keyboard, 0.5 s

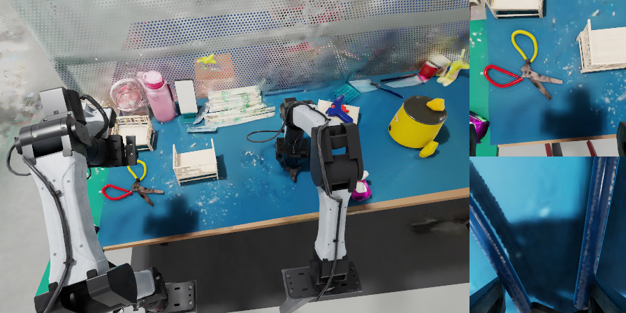R 173 823 540, 1 100 -4, 100 -1 -5, 60. L -304 542 377, -3 87 48, 100 -1 9, 98. Camera 847, -2 83 56, 100 2 0

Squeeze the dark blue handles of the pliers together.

R> f1 x41
